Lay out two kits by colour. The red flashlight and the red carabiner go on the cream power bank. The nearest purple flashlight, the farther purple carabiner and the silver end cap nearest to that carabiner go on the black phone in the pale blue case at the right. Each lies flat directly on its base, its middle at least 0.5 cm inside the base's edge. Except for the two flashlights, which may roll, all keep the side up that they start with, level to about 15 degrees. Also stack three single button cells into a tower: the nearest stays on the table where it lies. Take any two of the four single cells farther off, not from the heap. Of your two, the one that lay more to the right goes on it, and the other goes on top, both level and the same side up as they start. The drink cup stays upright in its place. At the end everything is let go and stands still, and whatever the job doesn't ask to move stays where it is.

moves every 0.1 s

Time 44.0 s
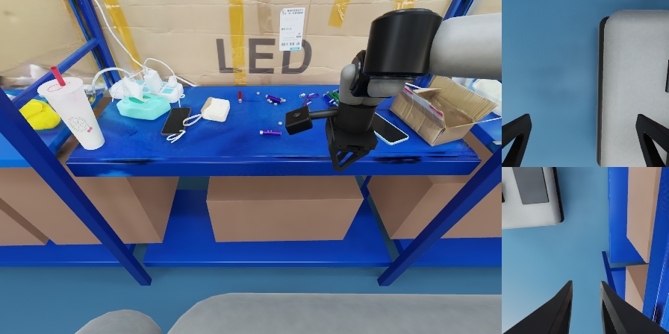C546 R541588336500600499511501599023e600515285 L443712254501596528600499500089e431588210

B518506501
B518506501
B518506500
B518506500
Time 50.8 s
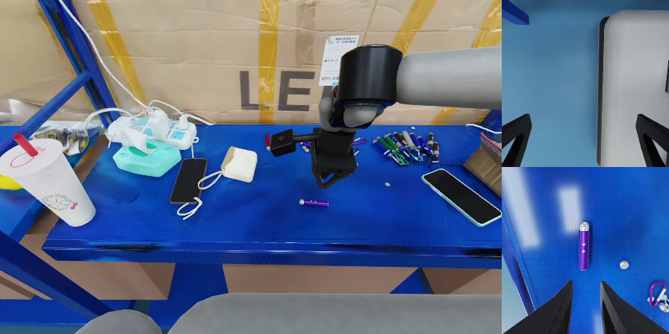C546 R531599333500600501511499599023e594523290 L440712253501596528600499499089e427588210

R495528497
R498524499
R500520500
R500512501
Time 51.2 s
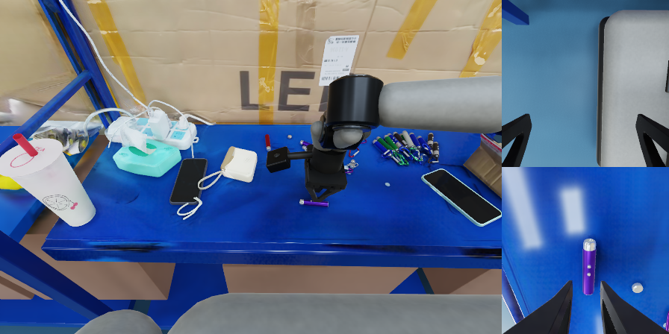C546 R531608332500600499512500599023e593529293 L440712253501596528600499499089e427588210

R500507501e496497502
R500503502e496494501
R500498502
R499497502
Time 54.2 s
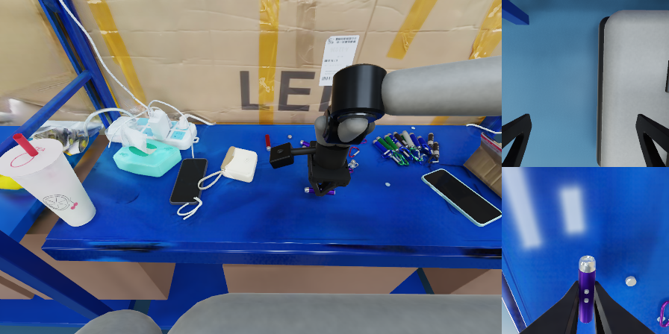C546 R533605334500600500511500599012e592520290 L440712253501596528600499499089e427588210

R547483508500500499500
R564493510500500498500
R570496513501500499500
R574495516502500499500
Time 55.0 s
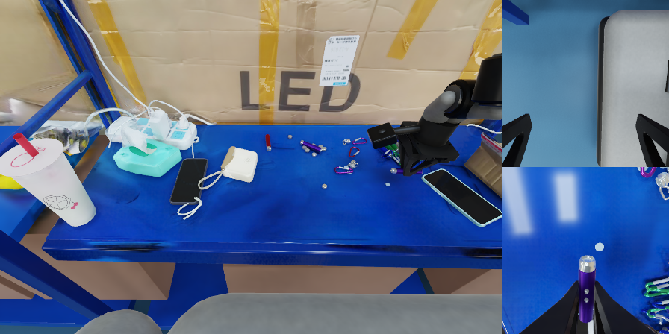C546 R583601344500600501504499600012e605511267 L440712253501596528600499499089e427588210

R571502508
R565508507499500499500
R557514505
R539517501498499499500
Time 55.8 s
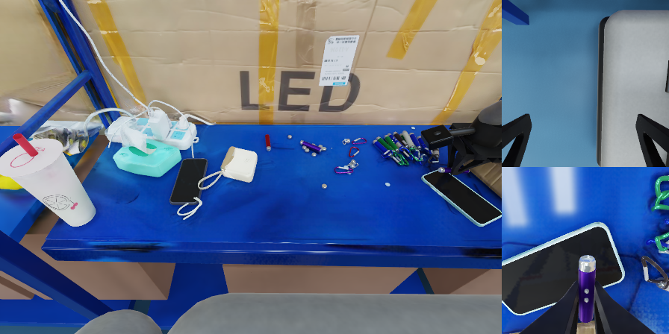C546 R611606349500600501503499600012e609516266 L440712253501596528600499499089e427588210

R502501496
R502501496
R502501497
R502501497
R501500498
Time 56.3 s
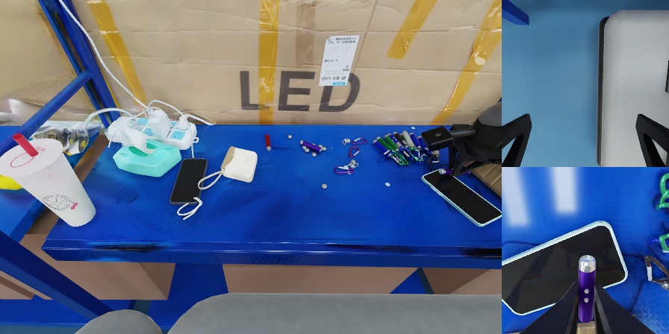C546 R611607348500600501503499600012e609516266 L440712253501596528600499499089e427588210

hold
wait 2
R499505500
R499511500
R499515501
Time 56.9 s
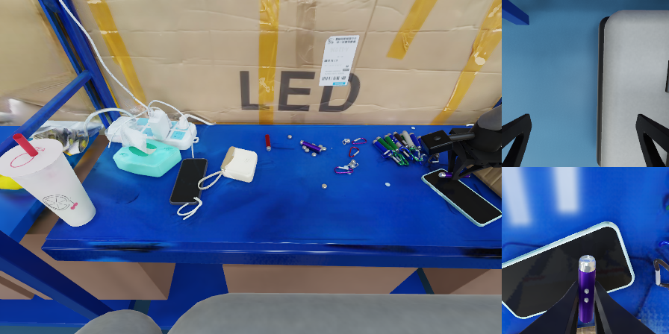C546 R612609347501600499503501600012e609517266 L440712253501596528600499499089e427588210

R499515502
R499511503
R500507503
R501503504501500500514
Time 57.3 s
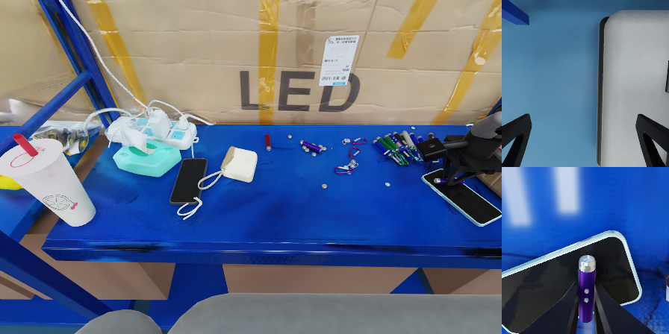C546 R611613347500600499503501600013e609519268 L440712253501596528600499499089e427588210

R501500503501500500510
R500500503501500500506
R499499503
R499499503
R499499504
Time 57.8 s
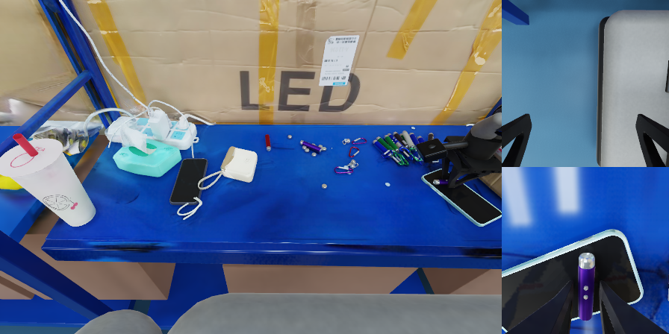C546 R611614347500600499503501600022e609519268 L440712253501596528600499499089e427588210

R500499503
R500499502
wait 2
R500491500
R500484500
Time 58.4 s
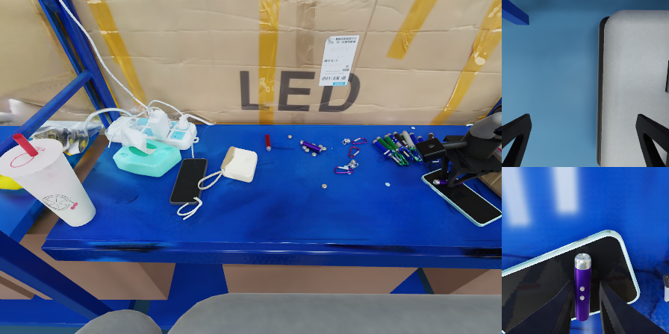C546 R611613347501600500503500600022e609519268 L440712253501596528600499499089e427588210

R495473505500499500514
R491465509499499500514
R479473522500498500509
R469486532500497500500
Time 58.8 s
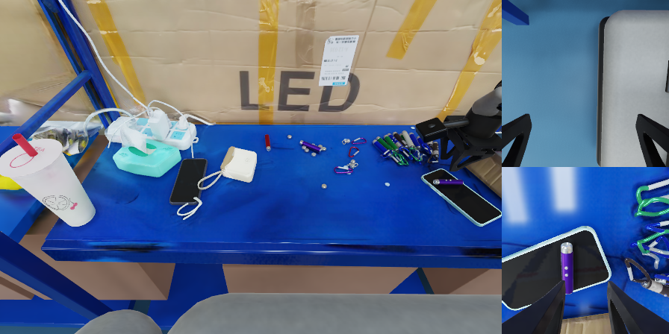C546 R607603354501600501501499600035e607517270 L440712253501596528600499499089e427588210

R456497540499494501500
R453500544499493501500
R452501545499494500500
R451501544498494500500
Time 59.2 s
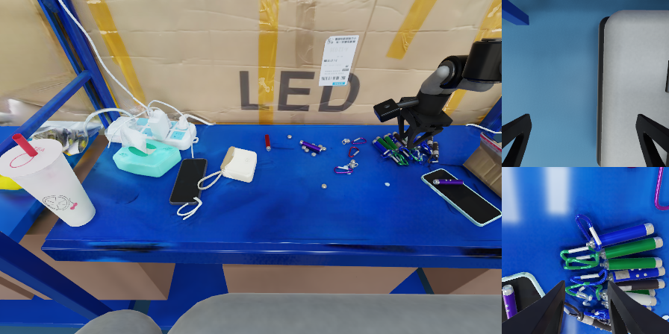C546 R590603373501600501493499600035e599523285 L440712253501596528600499499089e427588210

R455502540498494500500
R459502535498495501500
R470506523498496501500
R479510514498497500500
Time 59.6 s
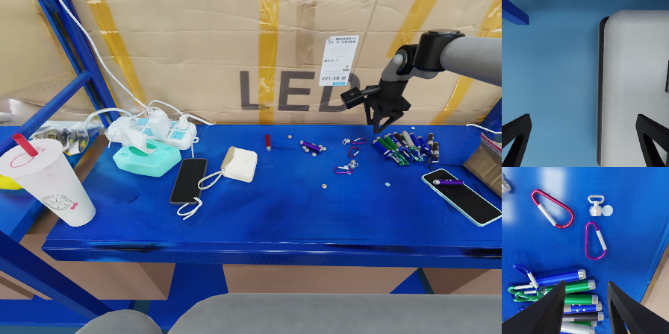C546 R577604386501600501487499599035e588529298 L440712253501596528600499499089e427588210

R489513506
R496515502
R497511501
R497507501
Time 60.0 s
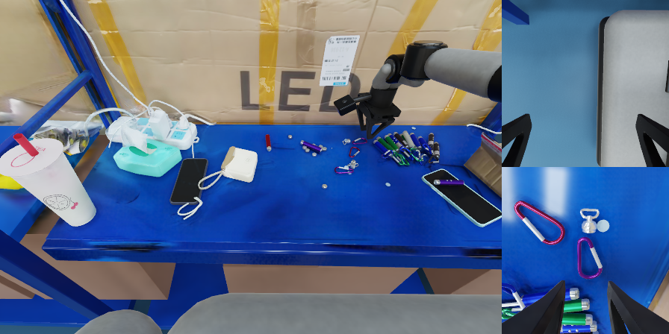C546 R575610388501600499487501599035e584533300 L440712253501596528600499499089e427588210

R498501501
R499498501
R500498500
R500498500
R500498500
R500498500
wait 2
R499498500
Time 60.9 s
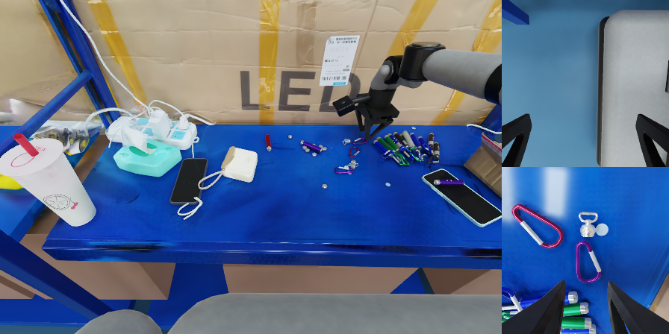C546 R575610388501600499487501599035e584533301 L440712253501596528600499499089e427588210

R499498500
R499498501
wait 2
R501504501
R501509502500499500500
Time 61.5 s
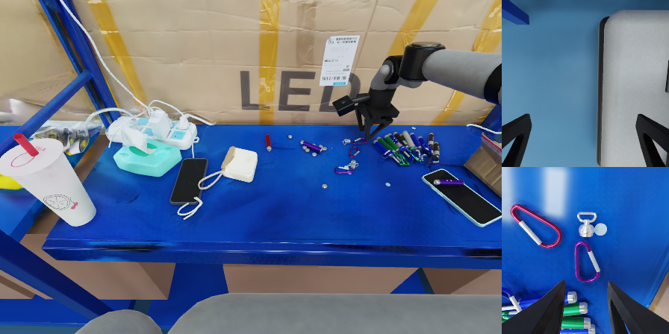C546 R575610388501600499487501599035e584534301 L440712253501596528600499499089e427588210

R500514501
R498516499
R498512500
R499508500
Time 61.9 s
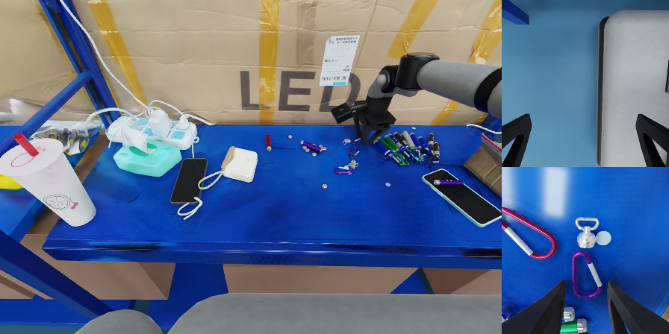C546 R575616388501600499486501599035e583536302 L440712253501596528600499499089e427588210

R500504500500500500478
R500503500500500500478
R500503500500500500488
R499503499500500500495
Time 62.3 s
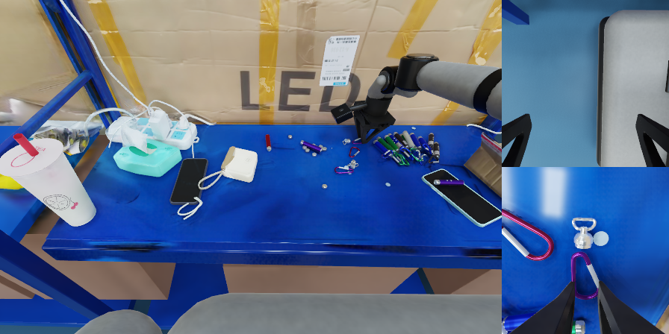C546 R575616389501600500486500599019e582537302 L440712253501596528600499499089e427588210

R500503499500500500495
R500502499500500500495
R499502499499500500505
R499502499
R500503498
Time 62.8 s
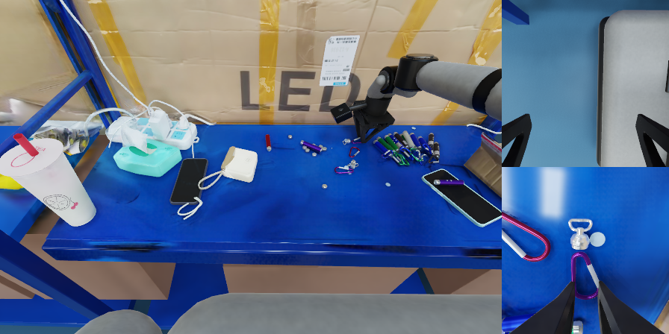C546 R575616389500600500486500599019e582537302 L440712253501596528600499499089e427588210

R500502498
R500502498
R500502498
R500502498
R500501498
R500501498
R500494498
R500486498
R505470493
R510454490
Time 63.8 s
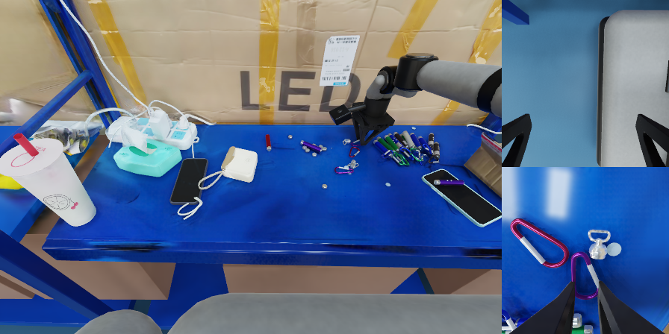C546 R574614385500600496484504599019e585534299 L440712253501596528600499499089e427588210

R526454481503501500500
R536462471504500500500
R546479458503501499500
R550486453
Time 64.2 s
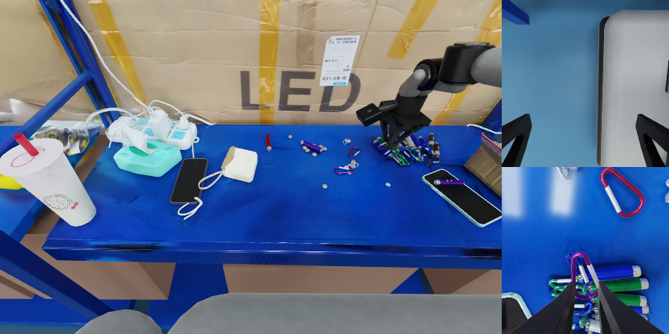C546 R586607369501600496483504598019e598524286 L440712253501596528600499499089e427588210

R548485452503500500500
R547482453504500501500
R546483453504500501500
R546485452504500500500
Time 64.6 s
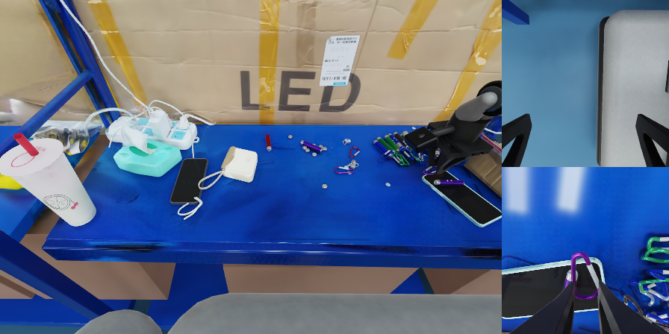C546 R604606347501600496481504598019e608516268 L440712253501596528600499499089e427588210

R541491457504500500500
R537497462504500500500
R526499476503500499500
R517499487
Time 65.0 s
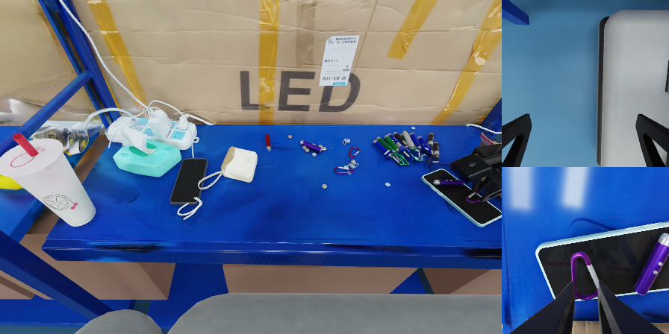C546 R617608331501600497482503598019e611513255 L440712253501596528600499499089e427588210

R505496498503500500500
R501493503503500500500
R501491505503500500500
R501490506503500500500
R501491506503500500500
R501491506
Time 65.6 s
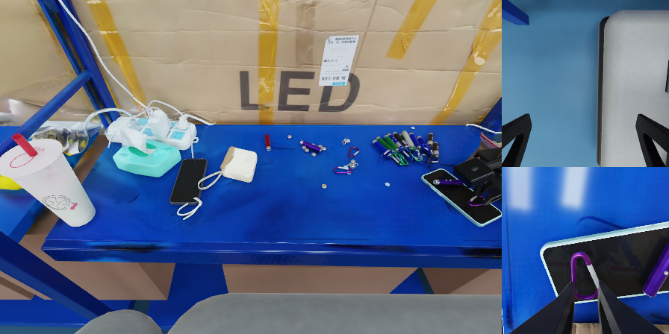C546 R617609331501600498482503598019e611513255 L440712253501596528600499499089e427588210

R500492504
R500493503
R499494503
R499497502
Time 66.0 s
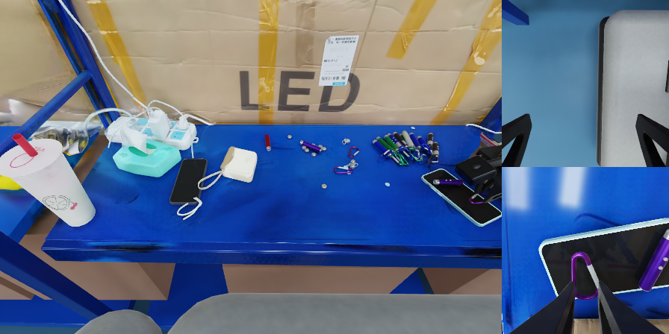C546 R617608331501600499482501598019e611512254 L440712253501596528600499499089e427588210

R499498501
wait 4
R501505501
R502511502
R502515501
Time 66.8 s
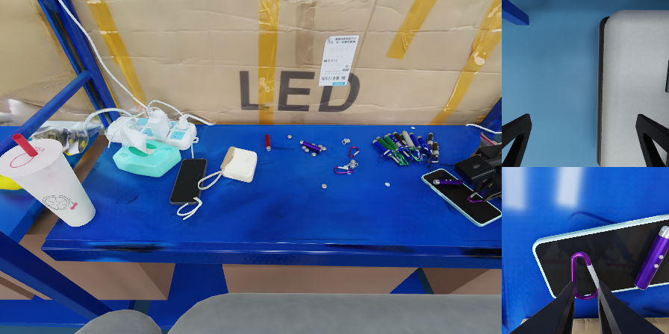C546 R618609332501600501482500598019e611513255 L440712253501596528600499499089e427588210

R500518498
R499514498
R501510498
R502507498499500500514
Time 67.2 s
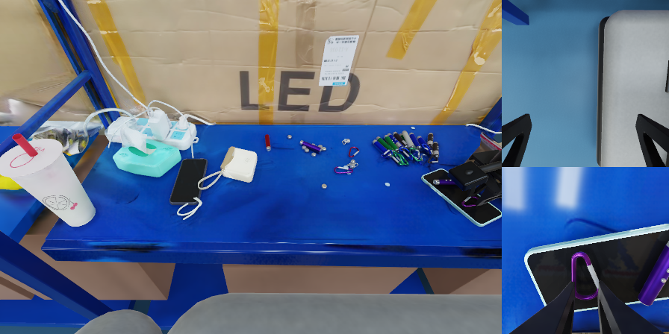C546 R617613333500600501481499598020e611514256 L440712253501596528600499499089e427588210

R501505498499500500511
R501504498499500500507
R501503498
R501503498
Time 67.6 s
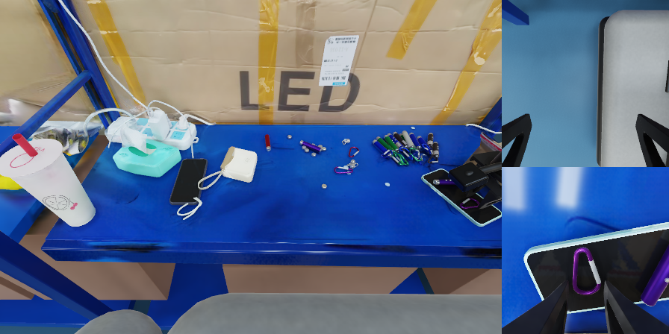C546 R618613332500600500482500598030e611514257 L440712253501596528600499499089e427588210

R501503498
R500502499
hold
hold
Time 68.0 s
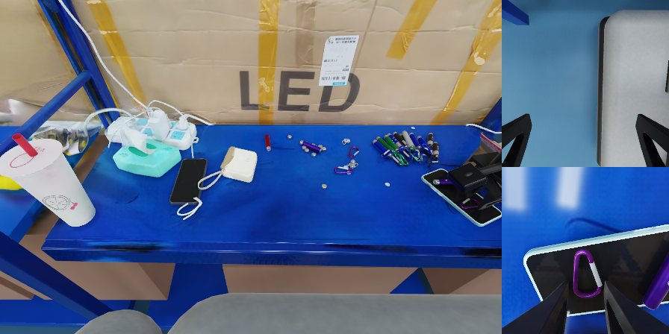C546 R618614332500600500482500598030e611514257 L440712253501596528600499499089e427588210

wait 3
R500492500
R500484500
R494471505500500500494
R488461511500500500494
R474469526
